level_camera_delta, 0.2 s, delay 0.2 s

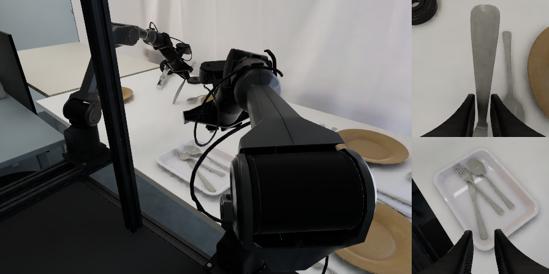R 25 288 561, -15 75 65, 97 -1 23, 20. L -94 397 1280, 42 78 46, 75 -2 -66, 15. Camera 510, 0 49 87, 100 0 0

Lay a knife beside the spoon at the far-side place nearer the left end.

R500500500500500500501 L532544534501500500494
